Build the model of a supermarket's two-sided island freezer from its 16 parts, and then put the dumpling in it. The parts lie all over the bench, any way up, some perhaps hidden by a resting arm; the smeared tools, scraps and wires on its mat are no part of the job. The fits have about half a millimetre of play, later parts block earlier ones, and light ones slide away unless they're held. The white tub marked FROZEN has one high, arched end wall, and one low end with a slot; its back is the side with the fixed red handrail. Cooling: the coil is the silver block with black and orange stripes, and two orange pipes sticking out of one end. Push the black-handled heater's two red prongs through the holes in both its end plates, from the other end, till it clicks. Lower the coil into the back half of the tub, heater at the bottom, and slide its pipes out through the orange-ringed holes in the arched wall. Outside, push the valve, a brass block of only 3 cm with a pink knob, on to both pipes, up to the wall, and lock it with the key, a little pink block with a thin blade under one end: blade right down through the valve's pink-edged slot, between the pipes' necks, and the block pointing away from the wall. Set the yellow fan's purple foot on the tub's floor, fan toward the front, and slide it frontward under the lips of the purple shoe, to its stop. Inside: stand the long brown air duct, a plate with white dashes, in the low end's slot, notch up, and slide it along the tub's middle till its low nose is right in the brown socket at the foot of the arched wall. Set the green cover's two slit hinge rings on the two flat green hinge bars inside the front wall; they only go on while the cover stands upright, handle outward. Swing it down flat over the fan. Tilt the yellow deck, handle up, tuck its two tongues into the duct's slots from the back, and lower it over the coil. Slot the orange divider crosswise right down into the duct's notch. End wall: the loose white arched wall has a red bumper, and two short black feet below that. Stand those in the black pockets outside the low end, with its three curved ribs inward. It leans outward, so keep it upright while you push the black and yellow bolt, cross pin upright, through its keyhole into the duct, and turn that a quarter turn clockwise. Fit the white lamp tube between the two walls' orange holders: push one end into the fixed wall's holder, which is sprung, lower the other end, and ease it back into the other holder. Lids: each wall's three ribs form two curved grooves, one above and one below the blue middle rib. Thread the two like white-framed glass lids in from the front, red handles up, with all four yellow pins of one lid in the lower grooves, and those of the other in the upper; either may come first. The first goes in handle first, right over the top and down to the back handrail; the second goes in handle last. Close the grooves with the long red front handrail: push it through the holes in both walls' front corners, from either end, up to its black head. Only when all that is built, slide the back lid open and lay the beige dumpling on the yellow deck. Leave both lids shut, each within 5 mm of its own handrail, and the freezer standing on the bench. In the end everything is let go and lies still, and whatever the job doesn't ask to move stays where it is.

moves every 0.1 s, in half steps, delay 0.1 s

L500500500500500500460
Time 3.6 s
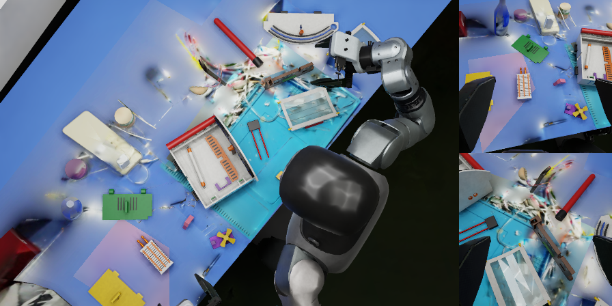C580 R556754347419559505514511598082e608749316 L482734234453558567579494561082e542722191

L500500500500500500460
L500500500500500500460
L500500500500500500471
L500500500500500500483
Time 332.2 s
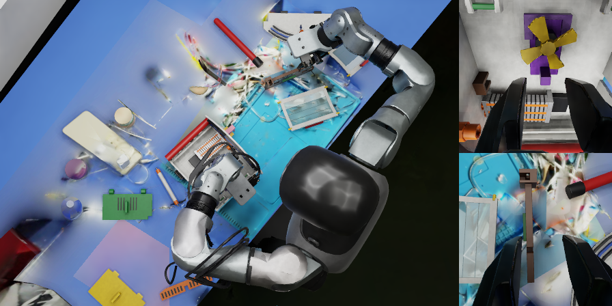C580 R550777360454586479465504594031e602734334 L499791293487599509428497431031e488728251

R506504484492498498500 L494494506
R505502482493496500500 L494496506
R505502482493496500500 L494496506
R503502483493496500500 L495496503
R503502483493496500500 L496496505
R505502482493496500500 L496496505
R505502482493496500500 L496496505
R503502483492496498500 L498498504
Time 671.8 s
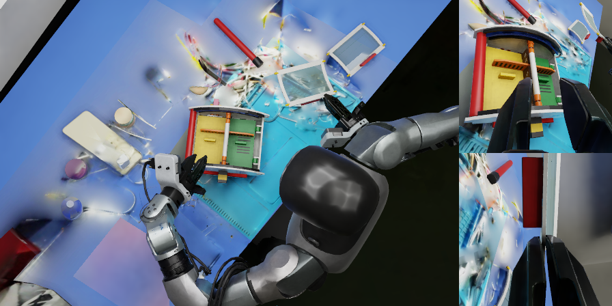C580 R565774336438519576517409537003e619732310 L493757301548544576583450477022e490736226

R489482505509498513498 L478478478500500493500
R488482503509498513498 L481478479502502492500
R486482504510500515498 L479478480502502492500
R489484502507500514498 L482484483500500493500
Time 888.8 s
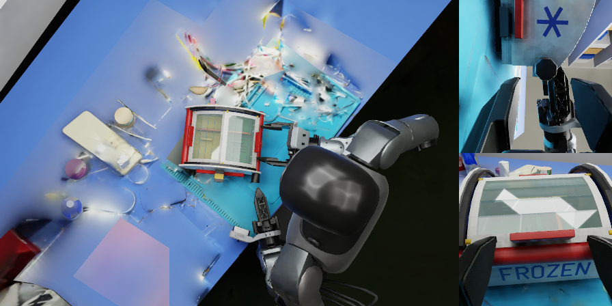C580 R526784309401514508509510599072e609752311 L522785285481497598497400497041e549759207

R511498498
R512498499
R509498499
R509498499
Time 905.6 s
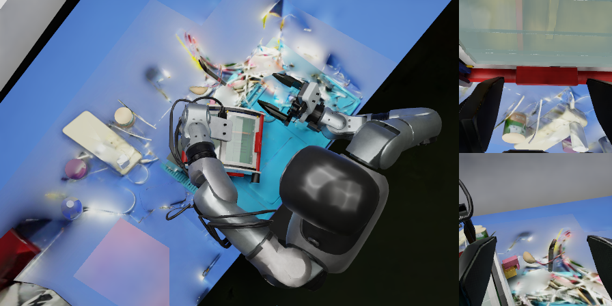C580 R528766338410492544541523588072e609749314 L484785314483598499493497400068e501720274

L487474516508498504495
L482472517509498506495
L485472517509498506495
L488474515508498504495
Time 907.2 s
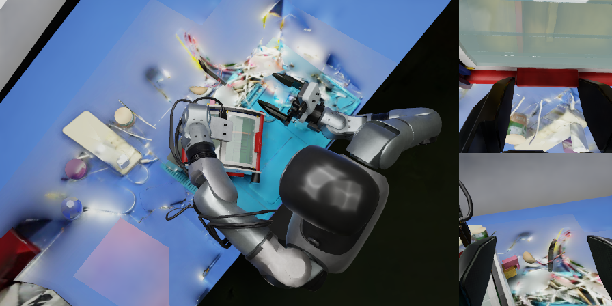C580 R528766338410492544541523588072e609749314 L484785314483598499493498400050e501720274

L491486508
L491486508
L491486508
L491486508
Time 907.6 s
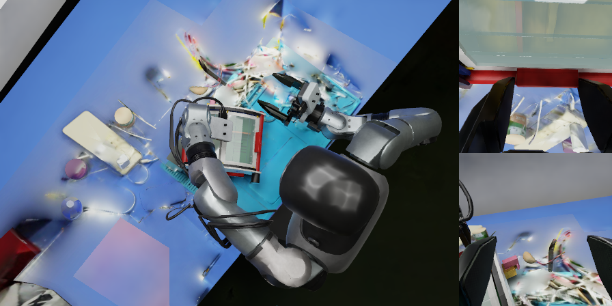C580 R528766338410492544541523588072e609749314 L484785314483598499493498400050e501721274

L491486508
L491486508
L493486507
L493488507
L493488507
L493488507
L493488507
L493488507
L493488507
L493488507
L493488507
L493488507
L494490506
L494490506
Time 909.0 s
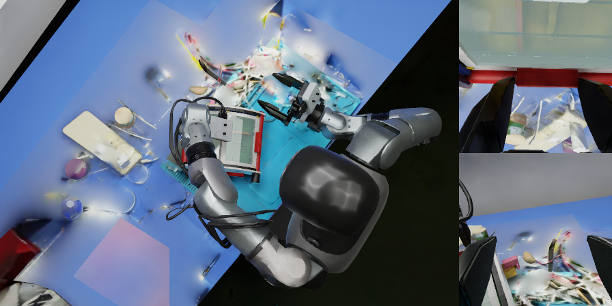C580 R528766338410492544541523588072e609749314 L484785314483599499493498400050e501721274

L494492506
L496492505
L493492504
L495492503
L496492505
L496492505
L494492506
L496492505
L495492503
L495492503
L502486503
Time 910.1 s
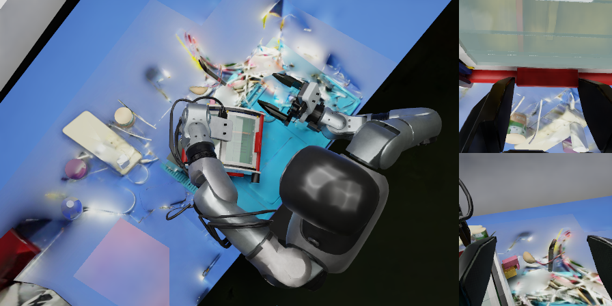C580 R528766338410492544541523588072e609749314 L484785314483599499493498400050e501720274

L511480502
L518476502
L522480500
L524484501
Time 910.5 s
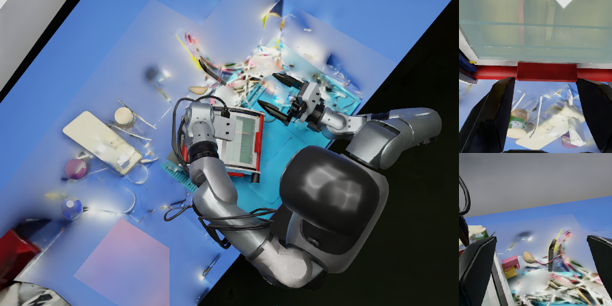C580 R528766338410492544541523588072e609749314 L485782314481598499493498400050e501717274

L528486498
L529488500
L531490499
L534494497
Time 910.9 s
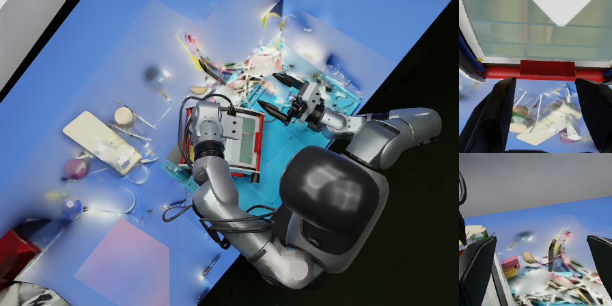C580 R528766338410492544541523588072e609749314 L489779314480598500494499400048e501712273

L534494497
L534496497
L533498495
L531498496
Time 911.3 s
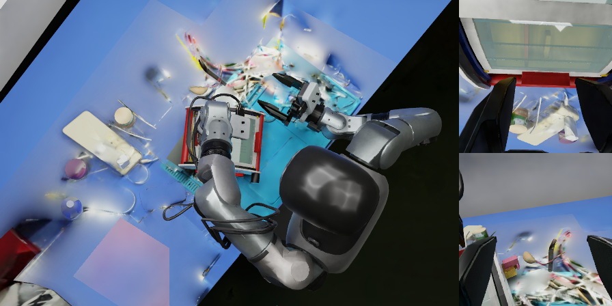C580 R528766338410492544541523588072e609749314 L493777314480598500494499400048e502709273

L529500497
L525500498
L527502497
L527502497
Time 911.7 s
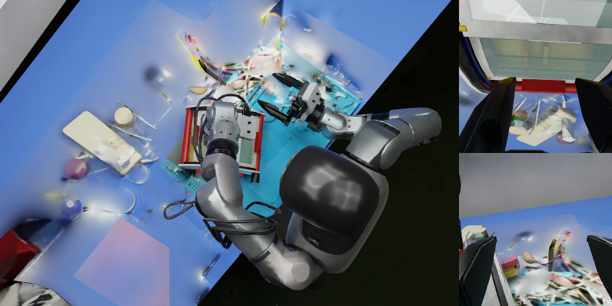C580 R528766338410492544541523588072e609749314 L496776313480598500495499400048e503708273

L528502498
L523502499
L516504499
L512504499
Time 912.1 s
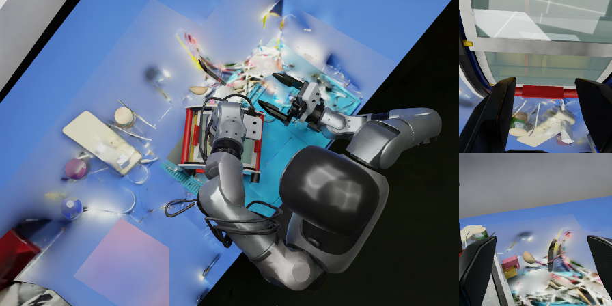C580 R528766338410492544541523588072e609749314 L499776313480598500495499400048e504707274

L509504499
L509504499
L509504499
L509504499
L509504499
L507502500
L507502500
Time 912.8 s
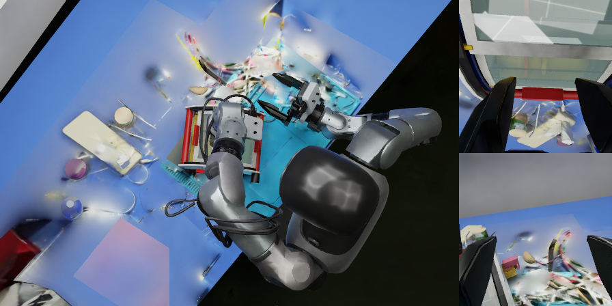C580 R528766338410492544541523588072e609749314 L500776313480598500494499400048e504707274

L507502500
L504502499
L504502499
L504502499
L504502499
L504502499
L504502499
L504502499
L504502499
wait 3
L500502500500500500523
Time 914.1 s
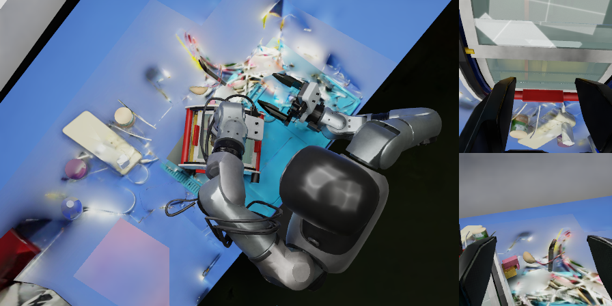C580 R528766338410492544541523588072e609749314 L500776313481598500494499400048e504707274

L500500500500500500523
L500500500500500500512
hold
hold
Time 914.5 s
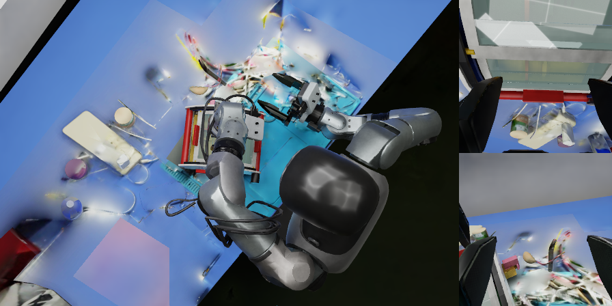C580 R528766338410492544541523588072e609749314 L500776313481598500494499400070e504706274

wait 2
L502486499
L505472497
L508460497
L507460496
L503474498
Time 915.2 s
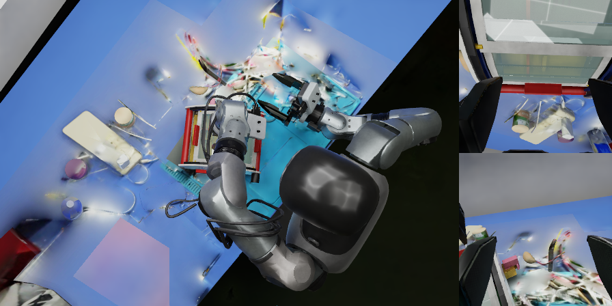C580 R528766338410492544541523588072e609749314 L501772313481598501493500400071e505704273

L501490497
hold
hold
hold
L497496499
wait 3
L494492502503512493500
L489488502504522485500
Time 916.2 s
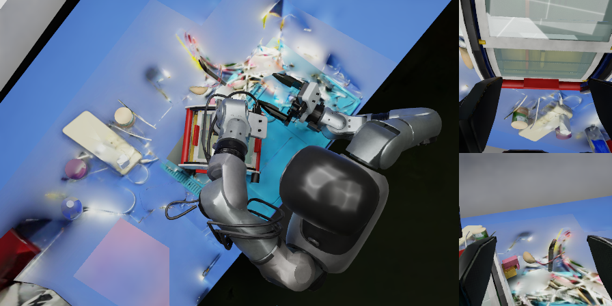C580 R528766338410492544541523588072e609749314 L501769313482598501493499400071e504703272

L471498503504522485500
L459510503502514489500
L455512504503508493500
L458508502502504496500
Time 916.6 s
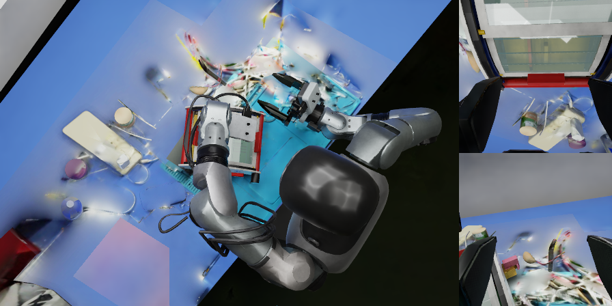C580 R528766338410492544541523588072e609749314 L498769313490599504485503401071e500705269

L469506501
L478510500497498499500
L483514499493494500500
L487516499493492500500
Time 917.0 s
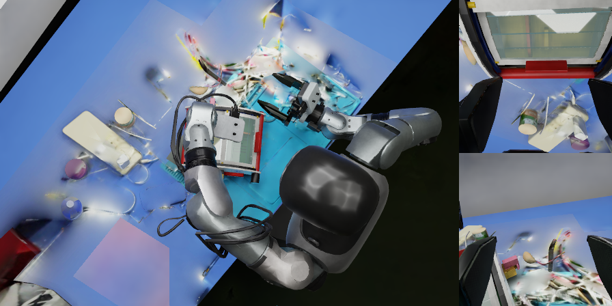C580 R528766338410492544541523588072e609749314 L491771313493600505485504401071e498709269

L487514499493492500500
L488514496493492500500
L489514498492492498500
L490512499494494499500
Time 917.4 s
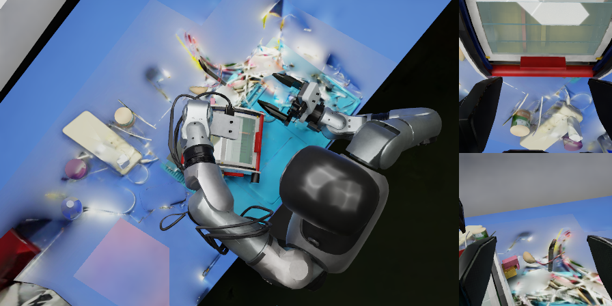C580 R528766338410492544541523588072e609749314 L489773313492600500490499400071e499712271

L496506501
hold
hold
hold
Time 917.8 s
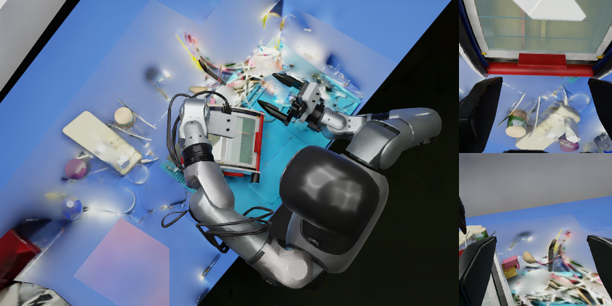C580 R528766338410492544541523588072e609749314 L488774313492600499493498400071e499714272

hold
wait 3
L500514500
L499526503
L497532502
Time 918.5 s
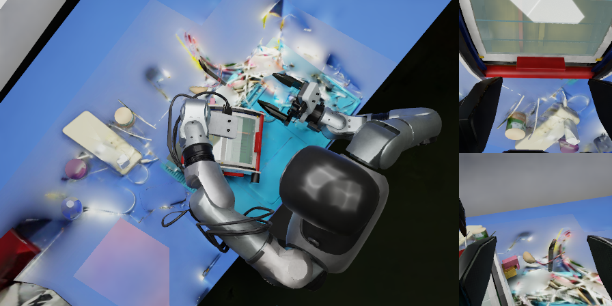C580 R528766338410492544541523588072e609749314 L489775313493600497492497400071e499714272

L493526504
L492522503
L494512502
L493512500
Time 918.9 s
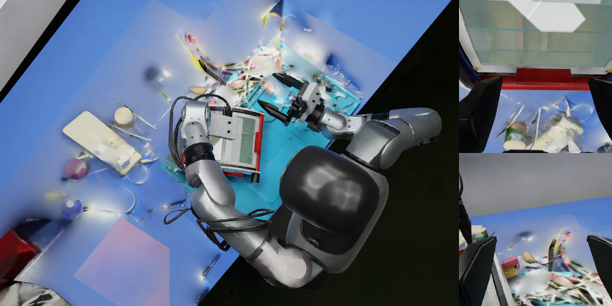C580 R528766338410492544541523588072e609749314 L489780313494600497492497400071e500718273

L494514502
L494516502
L494516502
L496512501
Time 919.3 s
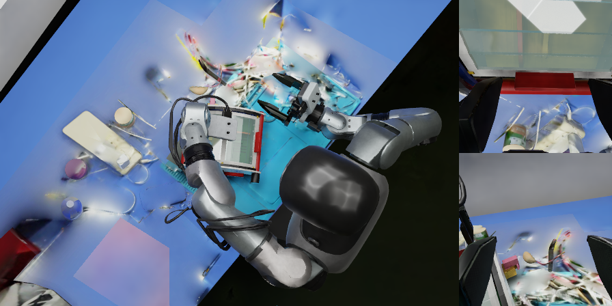C580 R528766338410492544541523588072e609749314 L489783313494600498492497400071e500719273

L496508501
L496504501
L496502501
hold
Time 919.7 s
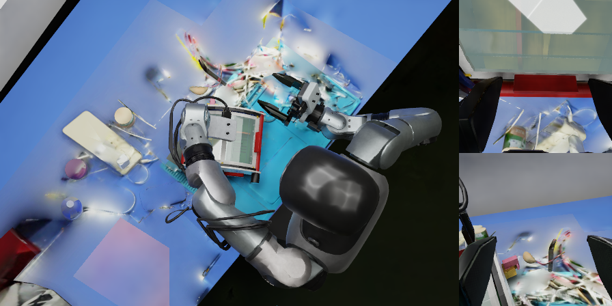C580 R528766338410492544541523588072e609749314 L488784313494600498493497400071e500720274

hold
L498502501501500502495
L497502499501500502495
L499502498498500501495
L499500498498500501495
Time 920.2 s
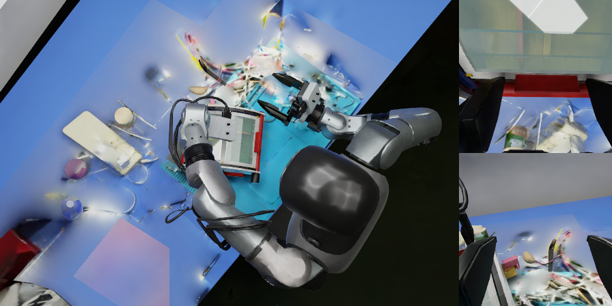C580 R528766338410492544541523588072e609749314 L488784314493600498492498400066e500720274

L497500499498500501495
L497500499500500500495
L497500499500500500495
L499500498500500500495
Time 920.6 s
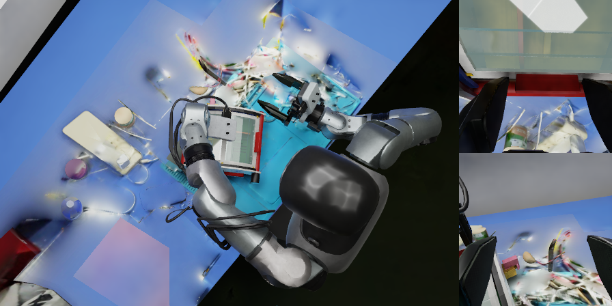C580 R528766338410492544541523588072e609749314 L488784314493600498492498400060e500721274

L497500499500498500495
L497500499500498500495
L497500499500500500495
L499500498501500502495
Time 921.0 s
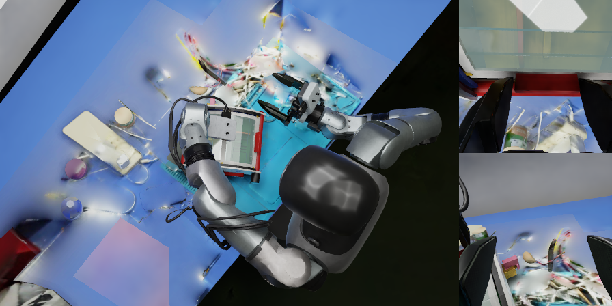C580 R528766338410492544541523588072e609749314 L488784314493600498492497400052e500721274

L499500498500500500495
L499502498498500501495
L497502499498500501495
L499500498500500500508
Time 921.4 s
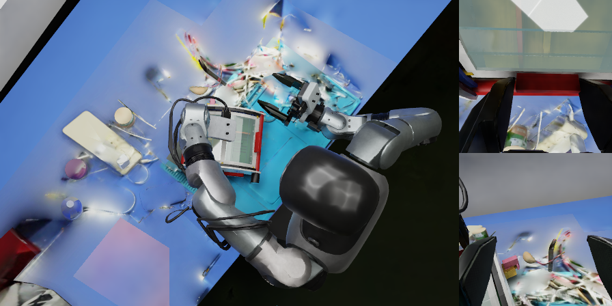C580 R528766338410492544541523588072e609749314 L488784314493600498492498400050e500720274

L499500498
hold
hold
hold
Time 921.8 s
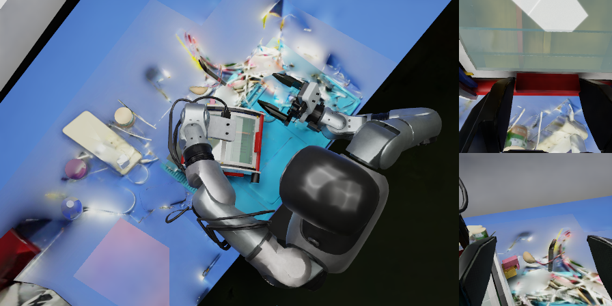C580 R528766338410492544541523588072e609749314 L488784314493600498492498400050e500720273

L508494497
L517488496502500499500
L524488496
L527488497
L528488498
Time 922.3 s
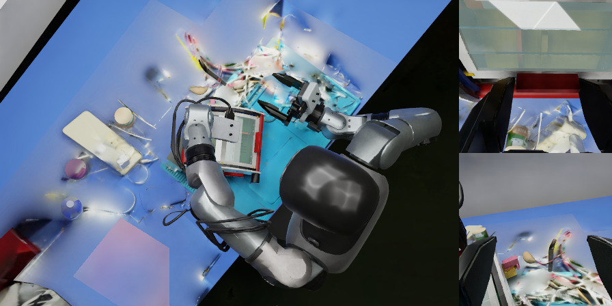C580 R528766338410492544541523588072e609749314 L490782313493600499491498400050e499717273

L528490498
L528490498
L529492497
L521494498
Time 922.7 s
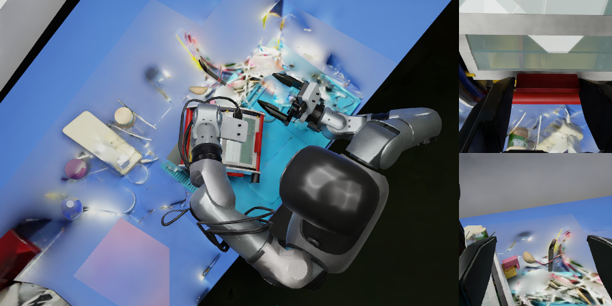C580 R528766338410492544541523588072e609749314 L495781313493600499491498400050e500714272

L519496499
L519496499
L521496498
L521496498
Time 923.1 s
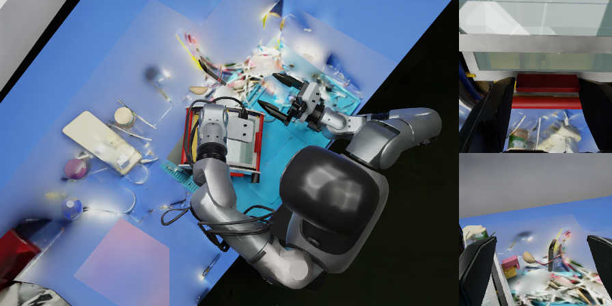C580 R528766338410492544541523588072e609749314 L497780312492600499491498400050e500712272

L521498498
L521498498
L516498499
L512498499
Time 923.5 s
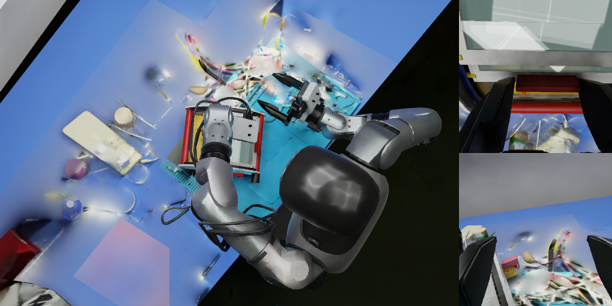C580 R528766338410492544541523588072e609749314 L500779312493600499491499400050e501711272

L509500499
L507500500
L507500500
L506500501
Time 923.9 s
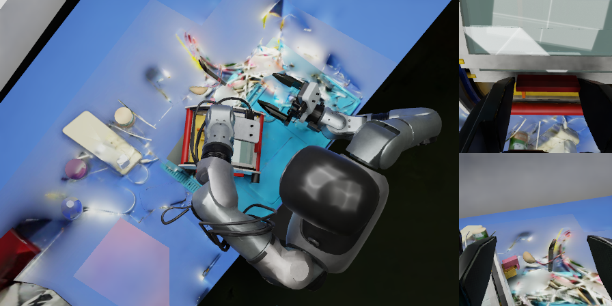C580 R528766338410492544541523588072e609749314 L501779312493600499491499400050e501710272

L506500501
L506500501
L504498499
L504498499
L504500499
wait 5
R505506497498490487500 L503500501499500498523
R509510492495480474500 L501500502499500498523
